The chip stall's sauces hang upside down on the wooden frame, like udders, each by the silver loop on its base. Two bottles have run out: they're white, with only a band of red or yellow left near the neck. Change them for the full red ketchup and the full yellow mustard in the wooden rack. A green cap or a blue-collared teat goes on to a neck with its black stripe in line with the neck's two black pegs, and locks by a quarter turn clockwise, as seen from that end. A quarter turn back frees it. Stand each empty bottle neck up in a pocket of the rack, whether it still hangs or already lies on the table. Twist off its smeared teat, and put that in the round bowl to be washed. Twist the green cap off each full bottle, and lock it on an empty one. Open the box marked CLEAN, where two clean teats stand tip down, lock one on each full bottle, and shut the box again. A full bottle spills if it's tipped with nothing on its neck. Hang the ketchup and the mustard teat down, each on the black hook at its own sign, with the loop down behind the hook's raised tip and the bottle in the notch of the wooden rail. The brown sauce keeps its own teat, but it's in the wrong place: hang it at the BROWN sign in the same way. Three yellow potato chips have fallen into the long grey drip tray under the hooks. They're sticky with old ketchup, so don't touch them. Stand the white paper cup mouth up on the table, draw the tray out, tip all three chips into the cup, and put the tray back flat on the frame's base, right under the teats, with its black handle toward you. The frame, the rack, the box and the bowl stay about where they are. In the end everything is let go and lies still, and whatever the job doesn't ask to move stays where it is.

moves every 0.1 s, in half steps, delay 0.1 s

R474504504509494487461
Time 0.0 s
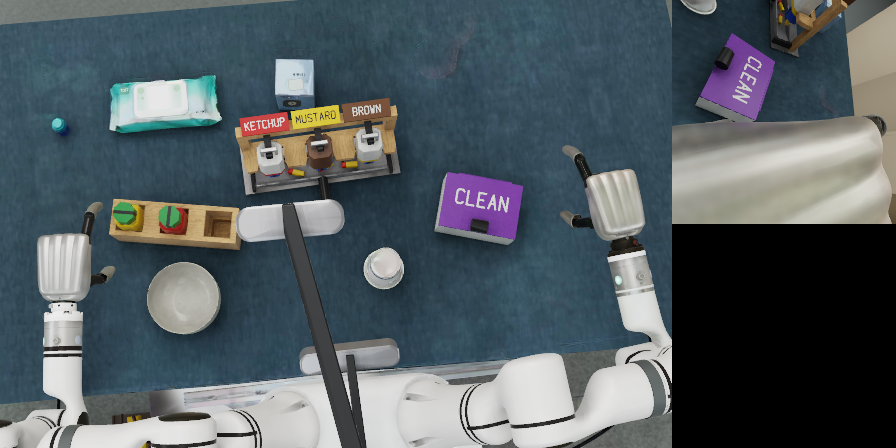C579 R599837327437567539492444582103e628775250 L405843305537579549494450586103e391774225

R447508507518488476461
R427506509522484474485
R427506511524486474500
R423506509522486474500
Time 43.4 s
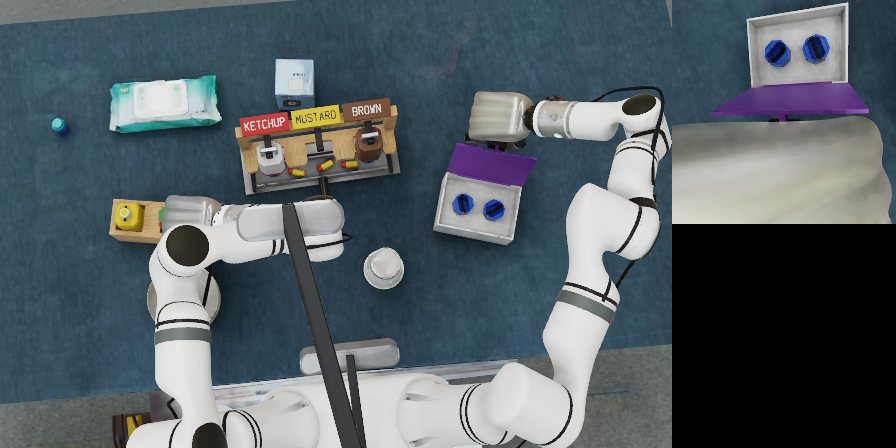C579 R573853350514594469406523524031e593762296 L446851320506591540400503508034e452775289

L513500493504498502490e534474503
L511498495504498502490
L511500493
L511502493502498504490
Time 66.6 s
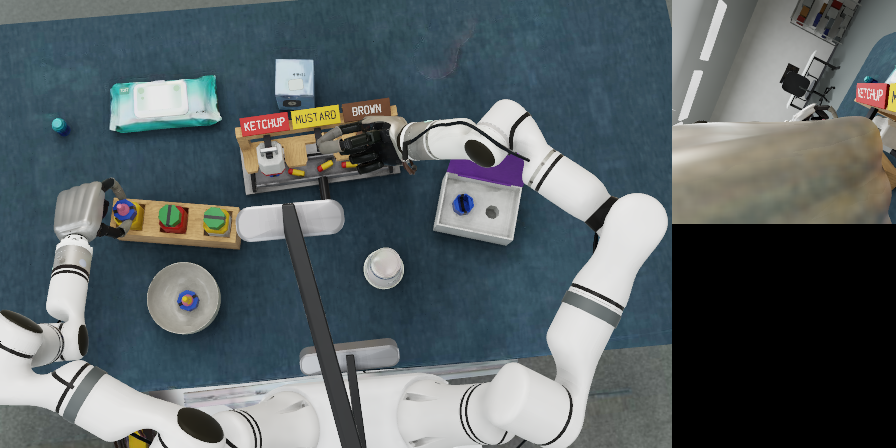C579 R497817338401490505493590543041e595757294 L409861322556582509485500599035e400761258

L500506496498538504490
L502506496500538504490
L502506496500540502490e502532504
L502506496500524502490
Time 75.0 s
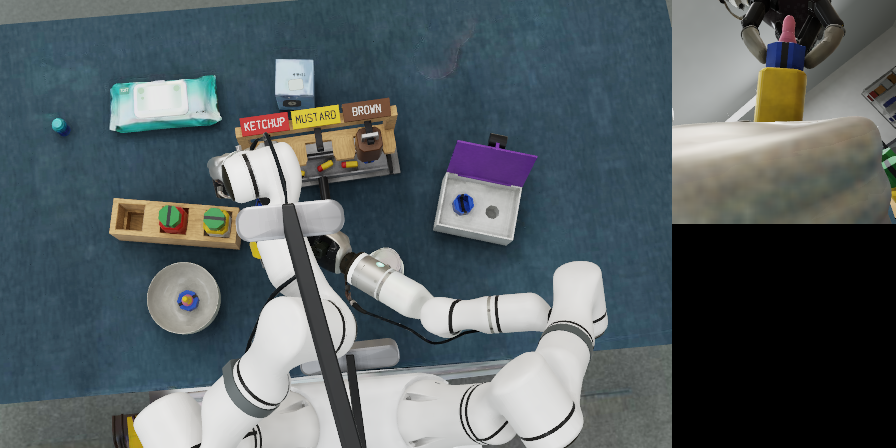C579 R474837304421439504462555574066e594811274 L475822315543574449468566568035e497733261

R502504502
R504504504
R504504504
R504504502
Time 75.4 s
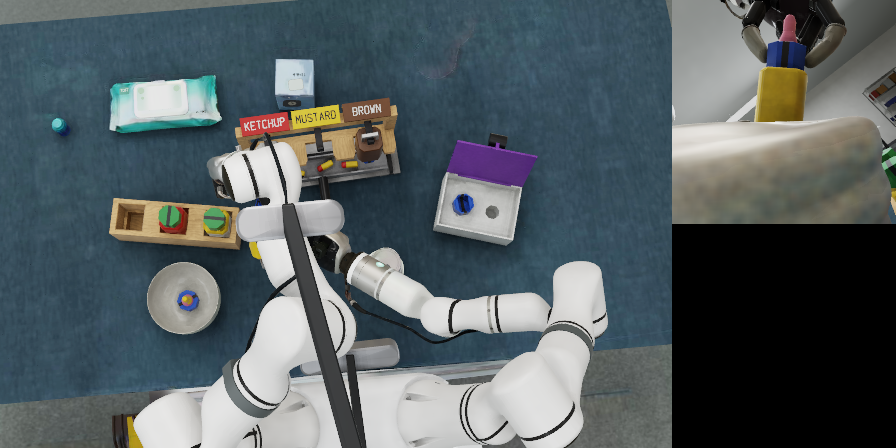C579 R474837304421439504461555574066e594811274 L475822315543574449468566568035e497733261

R504504502
R502504502
R502504502
R502504502
R502504502
R502504502
R502504502
R502502502
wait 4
R498498500
R498498502500500500460
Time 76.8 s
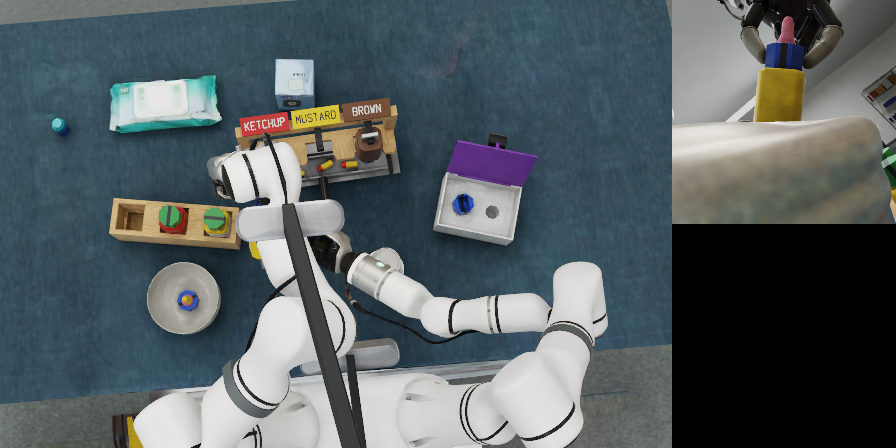C579 R474837304421439505462555574066e594811274 L475822315543574449468566568035e497733261

R500498500500500500460
R502502502500502500460
R504502504500502500460
R503502506500502500460
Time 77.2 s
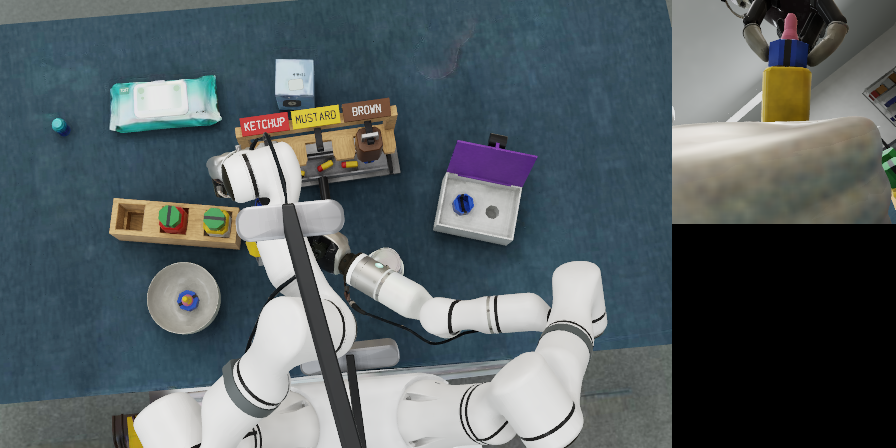C579 R474837303421439504461555574044e594811274 L475822315543574449468566568035e497733261

R503502506500502500460
R503502506
R503502506
R503502506
R503502506
R501502506
R501502506
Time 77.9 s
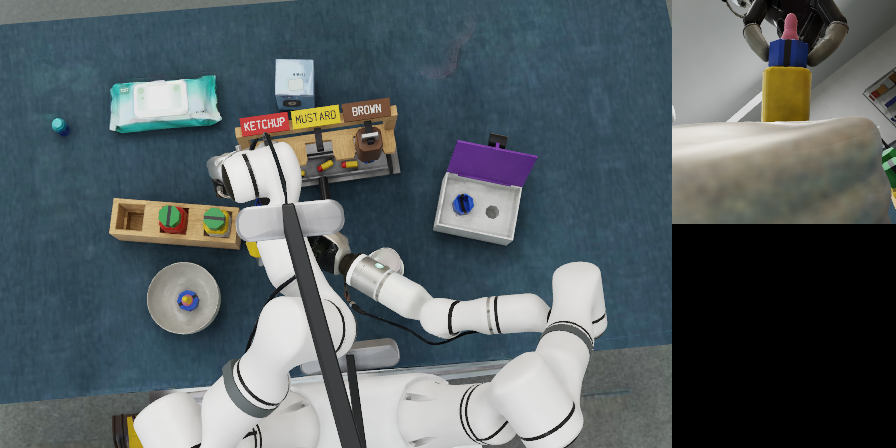C579 R474837303421439504461555574044e594811274 L475822315543574449468566568035e497733261

R501502506
R504502504
R504502504
R504502504e499494508
R502502504e499494508
R502502504
R502502504
R504502504
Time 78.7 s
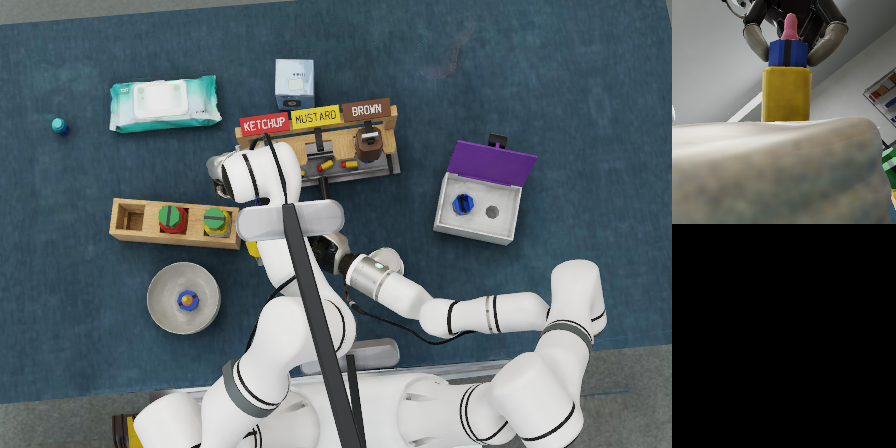C579 R474837303421439504461555574044e593811274 L475822315543574449468566568035e497733261

R504502504 L500500498500500500529
R502502504 L500500498500500500529
R502502504 L501492508500500500524
R498496496 L506482525502500500507
R497496494 L506466541
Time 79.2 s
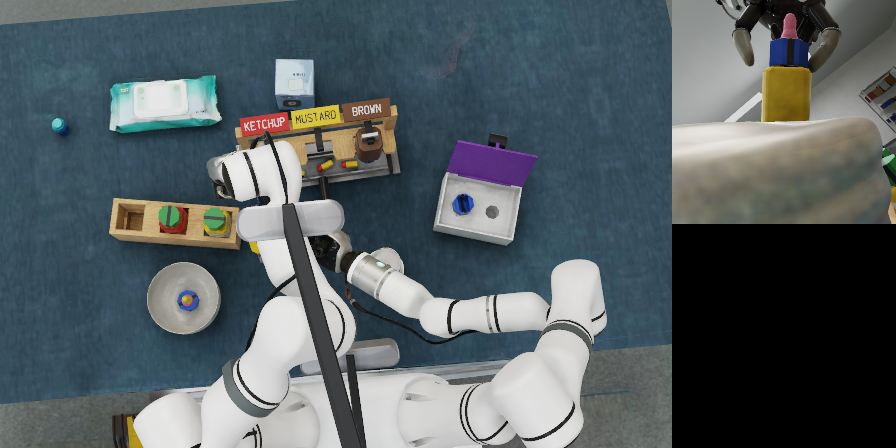C579 R474838305421439506463555575044e593810275 L476821316543574448467566567054e495733263

R497496494 L505458551
R497488494484500501490 L480454540498504498500
R499482494468502501490 L456454524492506497500
R497478494464502503490 L465472513
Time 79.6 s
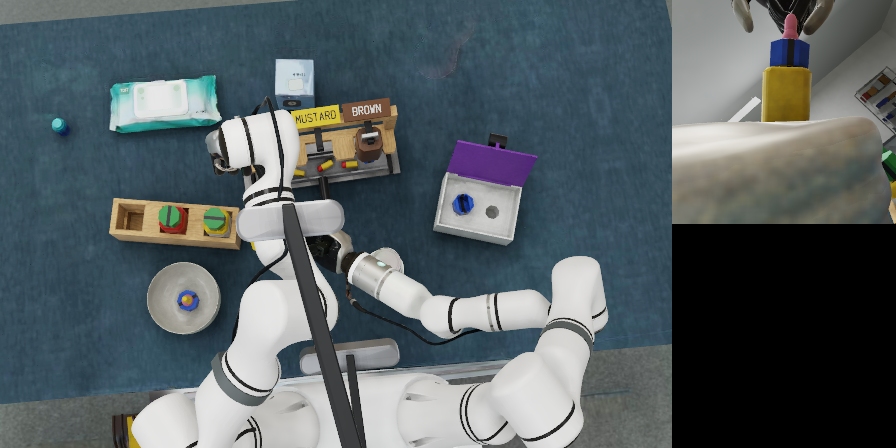C579 R475837305421441515465564568044e593808277 L472812322542572444470569566054e490733267

R497478494464504503490 L489492507
R496478496463506505490 L503500506
R499478494461506505490 L503500508
R498480496464506503490e491456537 L503500508
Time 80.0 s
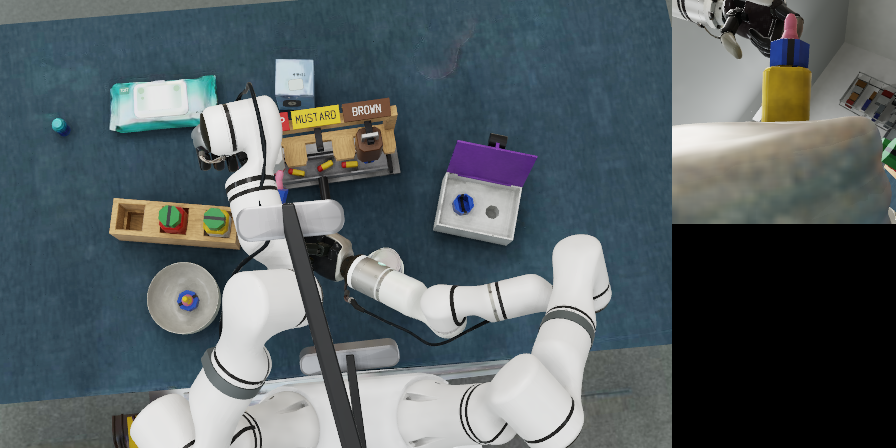C579 R476835306424446536467580550044e592801284 L471811323542571444470569565054e487732270

R498480496464506503490 L503500506
R498480498465506505490 L503500506
R498482498465508505490 L501500506
R498484498463508505490 L503500508
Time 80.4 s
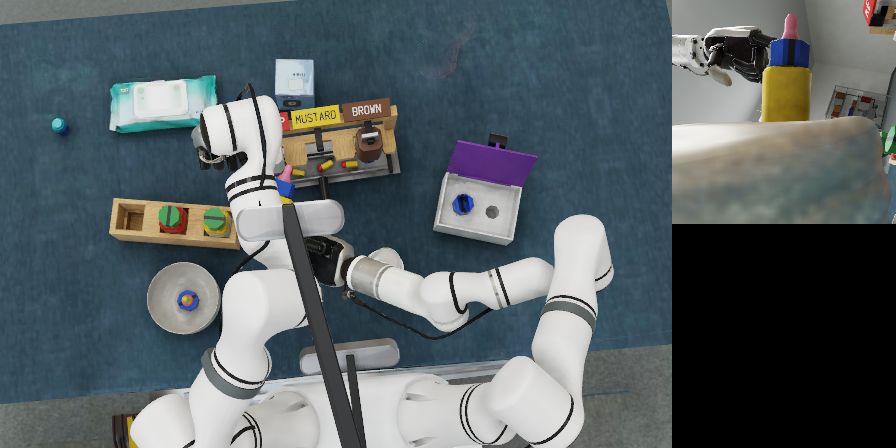C579 R477833307428457555468590529044e591793290 L471811322542571444470570565054e487732270

R498484498463508505490 L503500508
R500484502465510505490 L503500508
R498486502467510507490 L503500508
R500490504467512507490 L503500508
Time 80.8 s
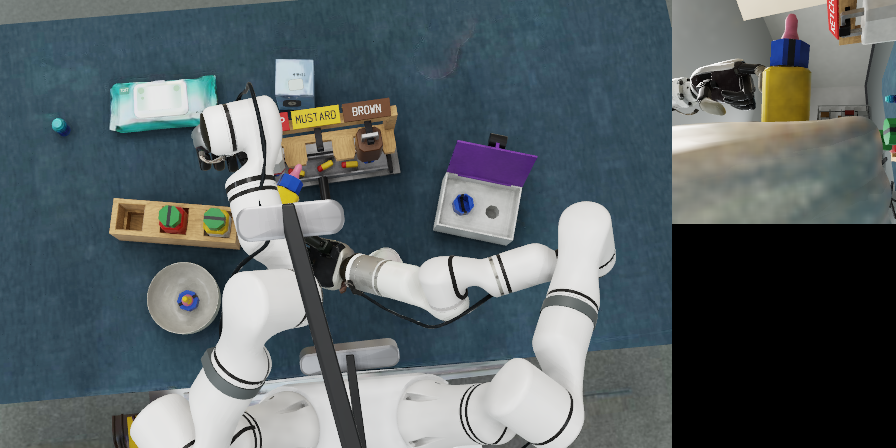C579 R478831309436472572468594507044e590786293 L471811322542571444470569565054e487732270

R499492506467514507490 L503500508
R501494510467516509490 L501500508
R501494510467516511490 L501500508
R503498514469516511490 L501500506
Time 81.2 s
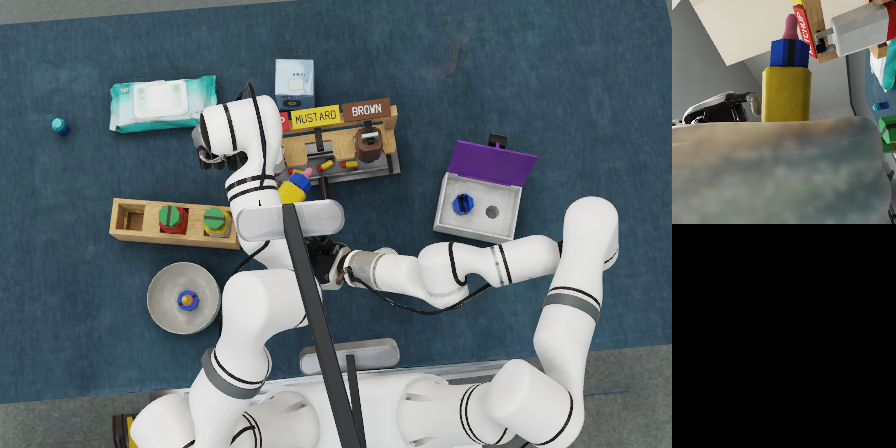C579 R480832312447489584462592488044e591783294 L471811323542571444470569565054e487732270

R505502516471518511490 L501500506
R506506519473520514490 L501500506
R505506516472520516490 L501500506
R507508517472522518490 L501500506
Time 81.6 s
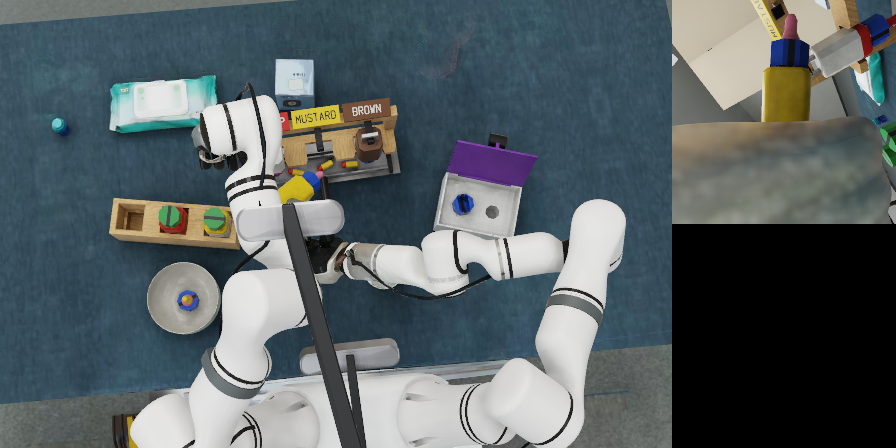C579 R482834317462505592452585476044e593785292 L471811323542571444470569566054e487732270

R506510519474522520490
R508514519478522522490
R510514519480522524490
R512516519480522526490
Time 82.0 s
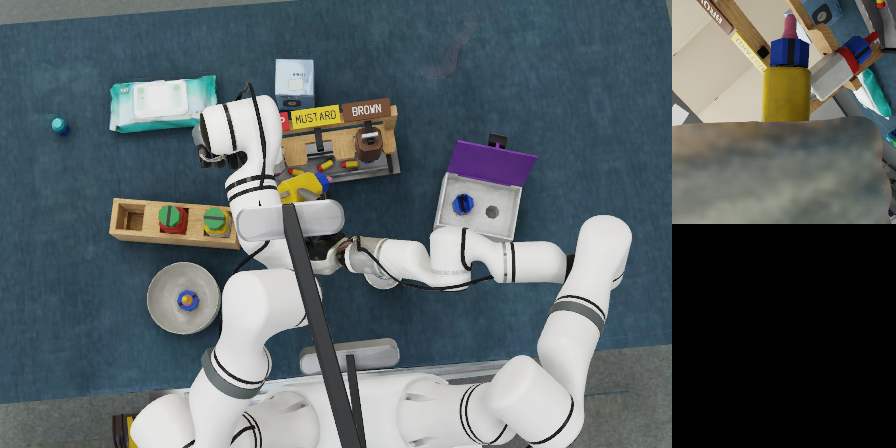C579 R485838322477517596437572472044e596794286 L471811323542572444470569566054e487732270

R512514519481522528490
R512516517483522531490
R513514515485520533490
R515516513487518533490
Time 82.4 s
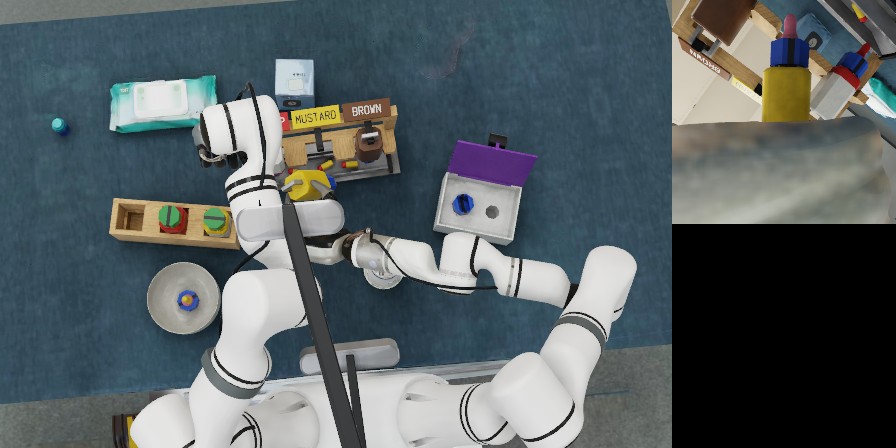C579 R489843327489527596420555476044e600804277 L471811323542572444470569566054e487732270

R515514513489516535490
R515514511489514537490
R515512509491512537490
R506504503494508524490
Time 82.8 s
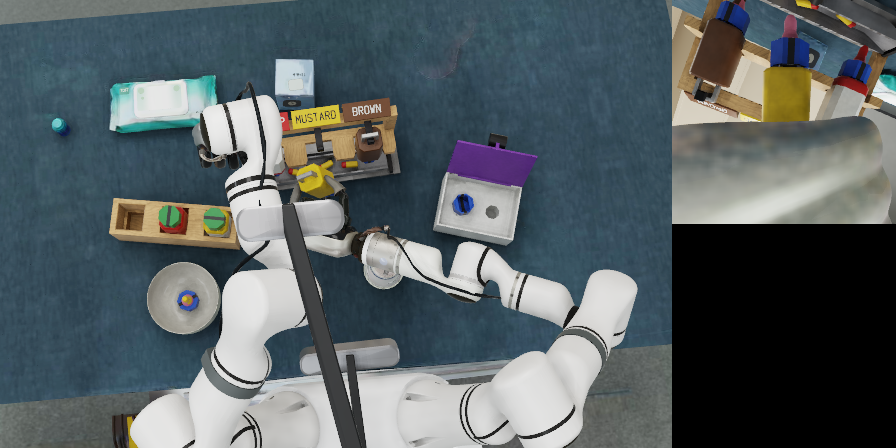C579 R494848331493533594407532482044e601809270 L471811323542572444470569566054e487732270

R502500500496504522490
R504498502496504526490
R506502503496504524490
R498496498499500516490
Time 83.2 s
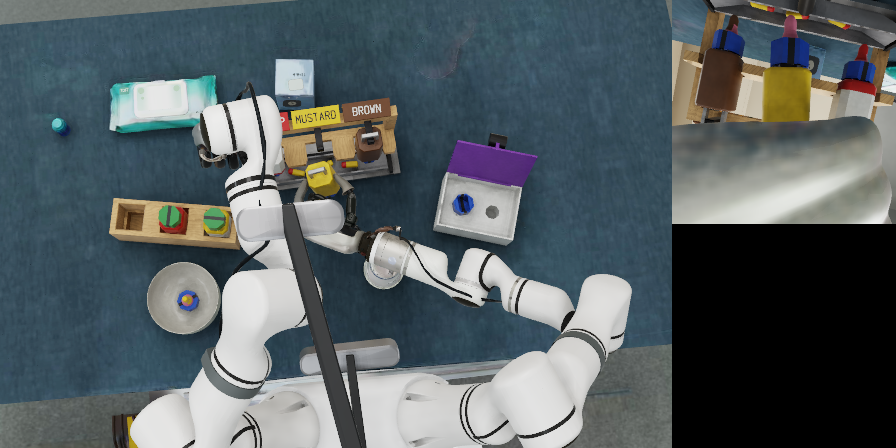C579 R497850332493537593403518486044e600810269 L471811323542572444470569566054e487732270

R496494498499500516490
R498494500498500518490
R498498498498500520490
R498498498498498520490
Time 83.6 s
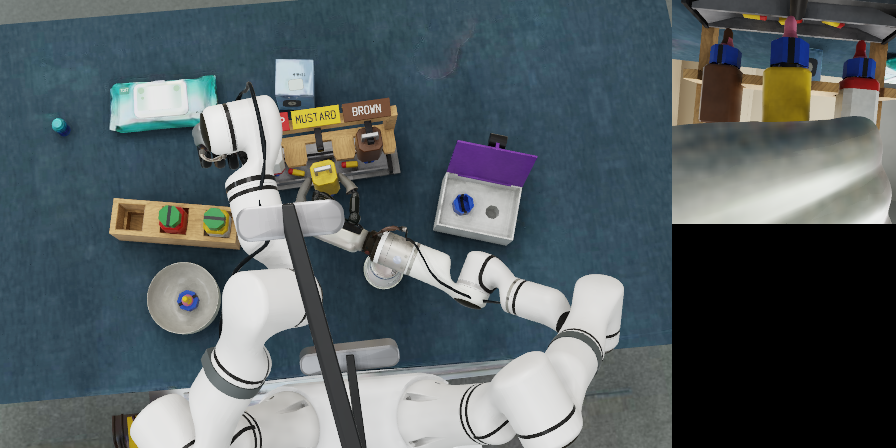C579 R498852333491539592401507487044e598811269 L471811323542572444470569566054e487732270

R496494496499498516490
R492488495501498508490
R491488493
R491490493
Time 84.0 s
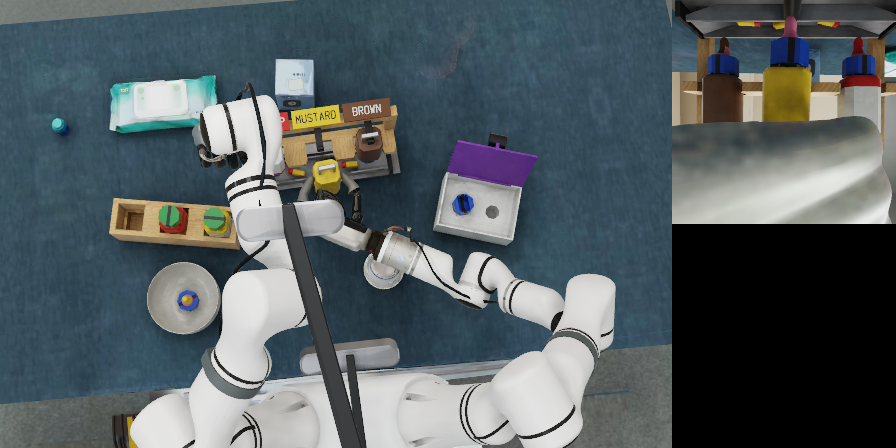C579 R499852334489540591401501487044e597812269 L471811323542572444470569566054e487732270

R490490495
R492488495
R493488493
R493488493
R491488493
R491488493
R493488493
R492490495
R492490495
R493490493
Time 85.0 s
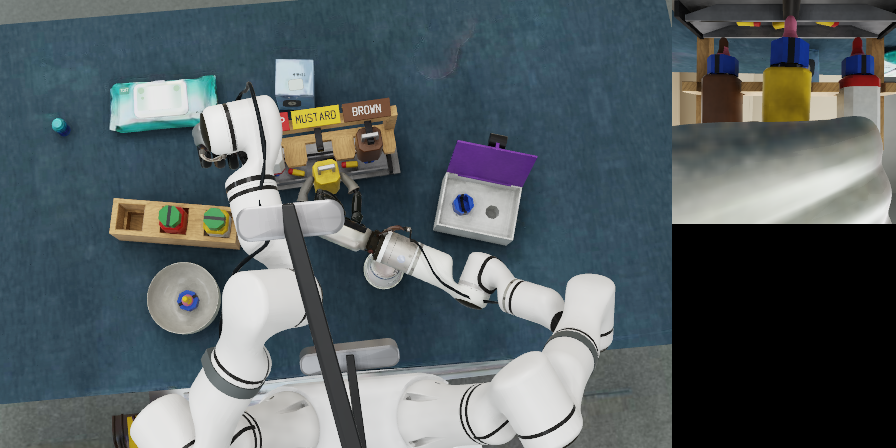C579 R499853334489540591401501487044e597812269 L471811323542572444470569566054e487732270

R491488493
R491488493
R491488493
R491488493
R489486507502498500490 L504492498500506500500
R488488523504500498490 L508484499500512500500
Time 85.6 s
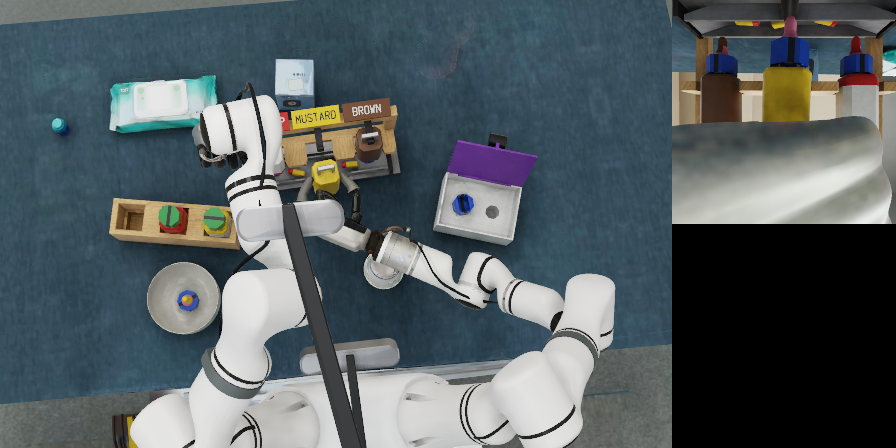C579 R498852334489540591401501487044e596812270 L471810323541572444471569566054e487732270

R489488535 L508486499500508498500
R489494537 L502494498
R492492523
R492490517
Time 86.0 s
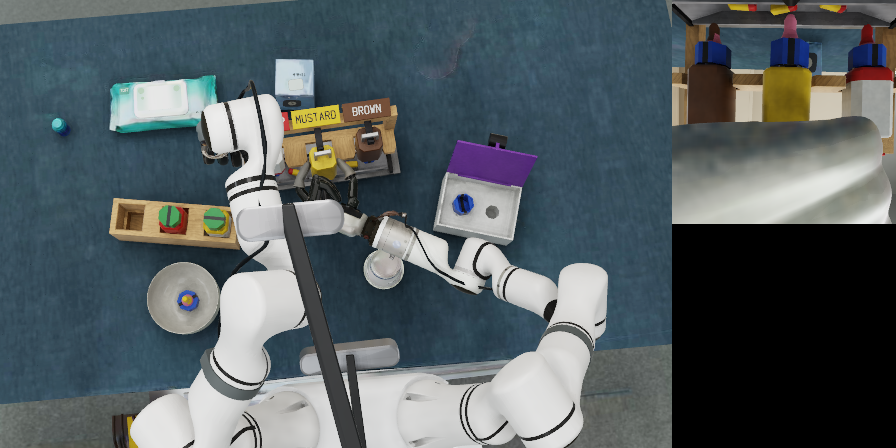C579 R497852341490539592401503488044e594811274 L472809324540572443474569568054e487731269

R492492519
R492492521
R491492515
R491492507
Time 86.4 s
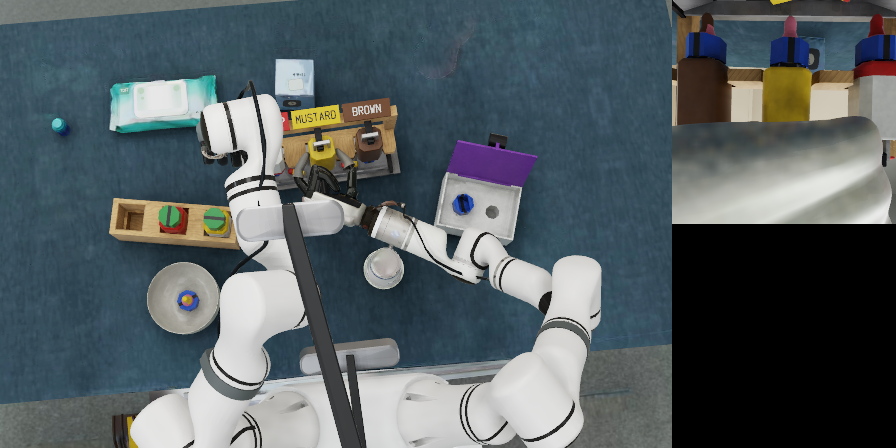C579 R497852345490539592401503488044e592810276 L472809323540572442474569568054e487731269

R494498499
R496504498
R494508495
R494508495
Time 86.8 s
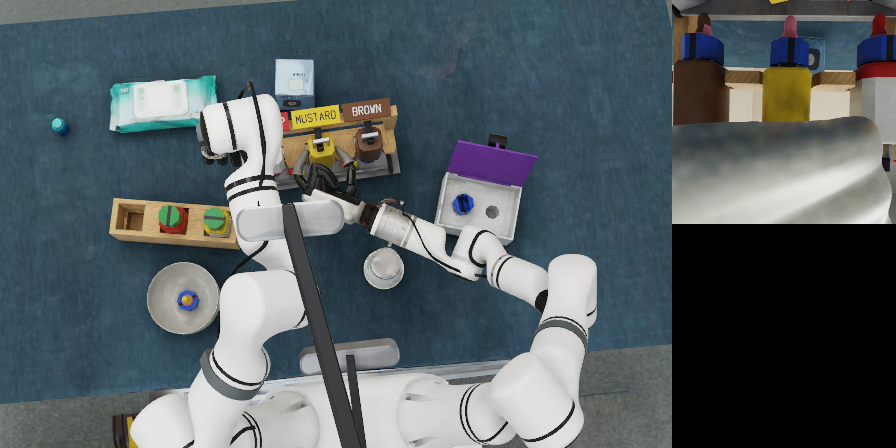C579 R497853345490539592401502488044e590811276 L472809323540571442474569568055e486731269

R494504495
R494498495
R494498495
R494498495
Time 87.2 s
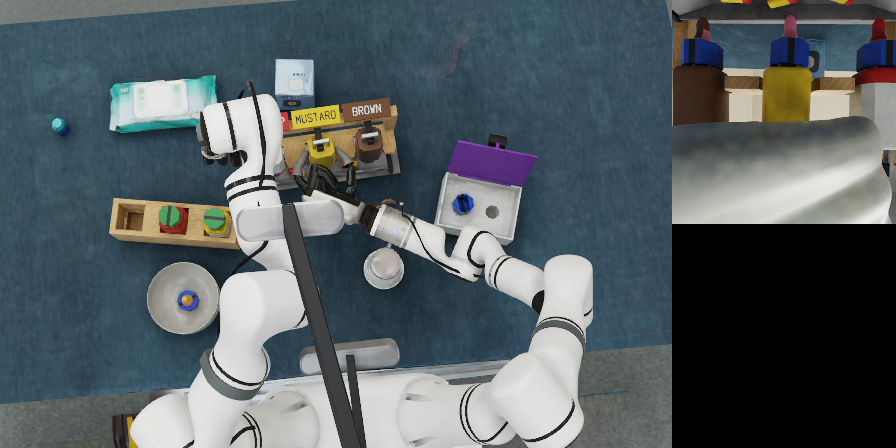C579 R496854345489538592401502488044e589811276 L472809323540571442474569568055e486731269

R494498495
R494498495
R494498495
R496498496
R496498498
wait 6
R500500500500500500524 L473490491504508504500
R500500500500500500524 L447478485509516509500
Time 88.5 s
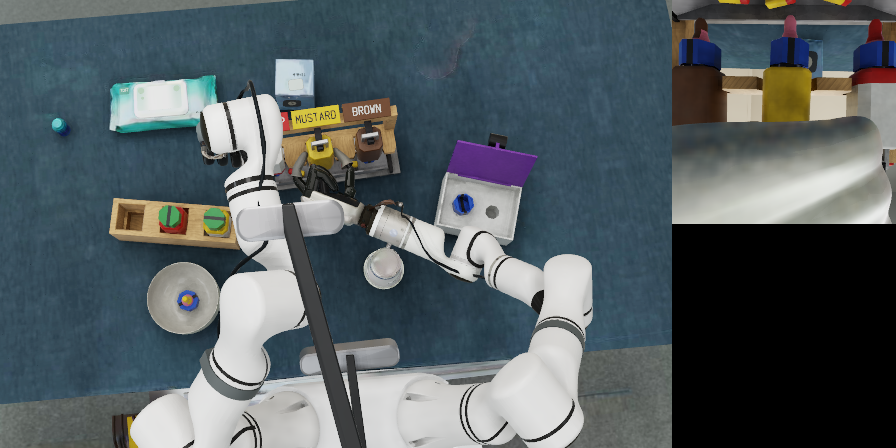C579 R496854345489538592401502487044e589811276 L470808322537572441475569568055e487730268

R500500500500500500521 L453478492511512507500
R503494488500500500507 L482488500506504503500
R504488478 L498496502
R511482463
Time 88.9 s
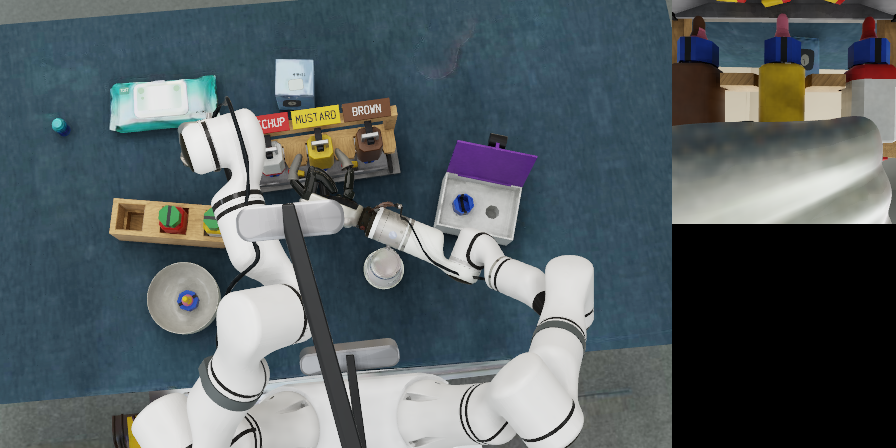C579 R495852342488538592401501486058e591812274 L464805321532576443477565573055e487726265

R514478451
R484492460498508500500
R452508474496514502500
R457510484496510504500
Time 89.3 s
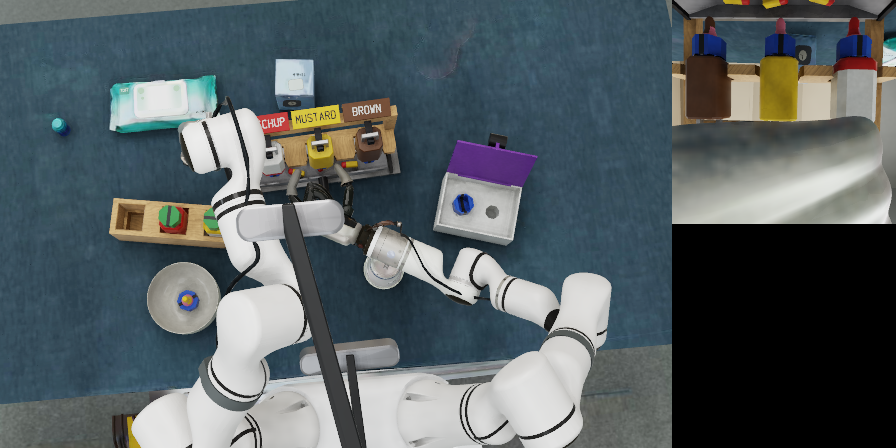C579 R491849334492537592400502491058e593814269 L464805321532576443477565573055e487726265

R463504493496502502500
R464502501e477504514
R460498498496498500500
R466502497
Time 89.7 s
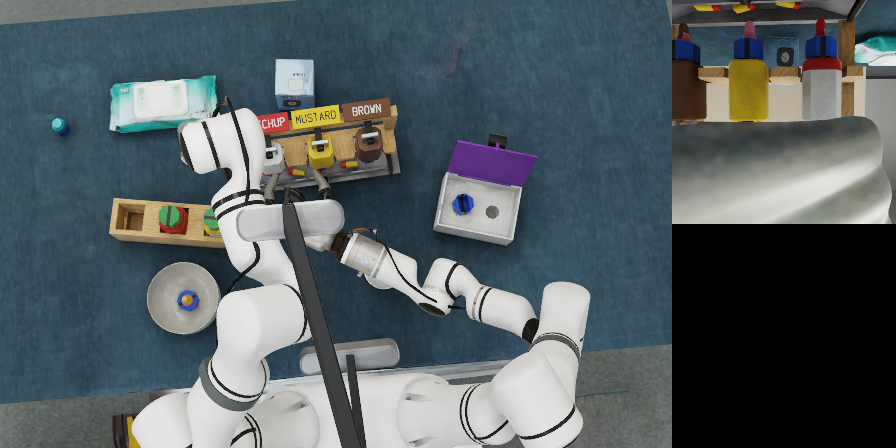C579 R483849333492539592400500491058e587818267 L464805321532576443477565573055e487726265

R482502500
R486504503498496500500
R486506505
R488504505500496498500
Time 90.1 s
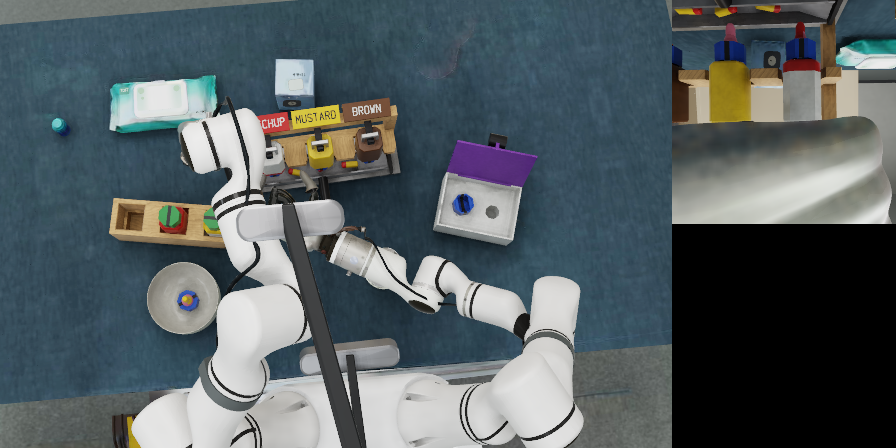C579 R479849333490540591401500489058e584818270 L464805321532576443477565573055e487726265

R488504503498496498500e494488524
R489502505498496498500
R490504503498496498500
R490504503498496498500
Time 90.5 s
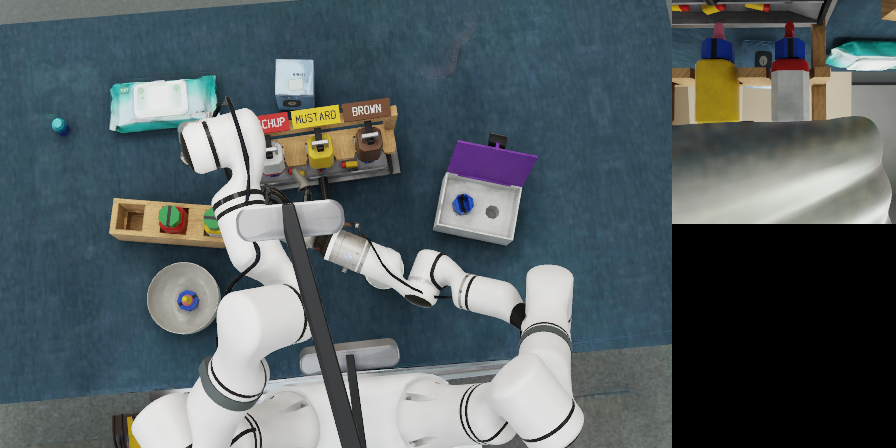C579 R476849334487542590401500486058e582816274 L464805321532576443477565573055e487726265

R494504503
R500504502
R504506502
R504504502
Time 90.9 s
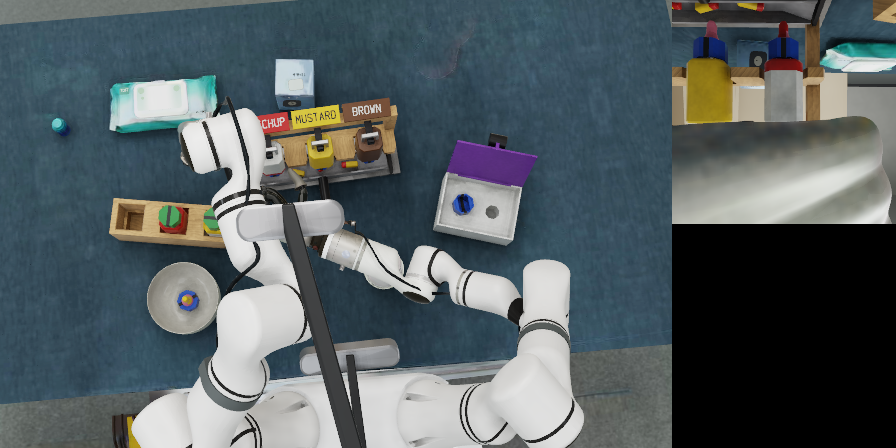C579 R475849334486542590401500485058e581815276 L464805321532576443477565573055e486725264

R504504502
R504504502
R504504502
R504504502
R504504502
R504504500
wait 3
R498512524 L485514491509506489500
R494522548 L470526479518512476500
R492516543 L468528477523510470500
R491510527 L475528484525510468500
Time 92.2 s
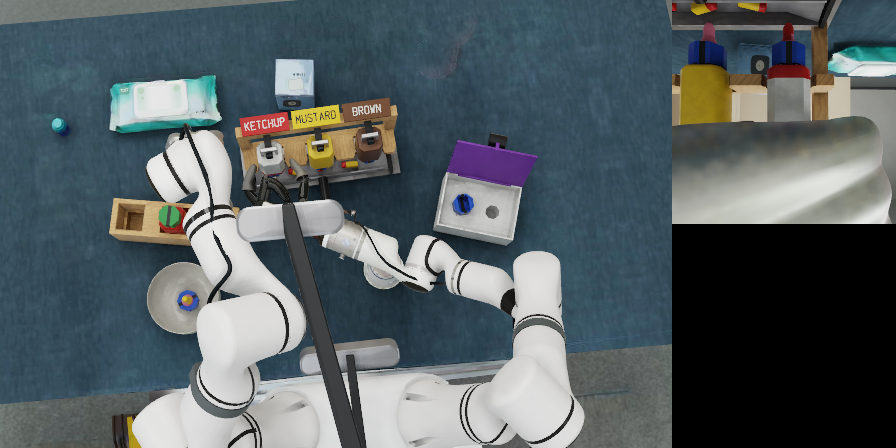C579 R475852341487543589401501486058e577814279 L459810317536576447491560580055e476718260

R493506515 L476530482527506468500
R495504508 L474530482527504468500
R496500502502498502460 L479530484525500470500
R498500500500498502460e493492509 L481528488525498472500
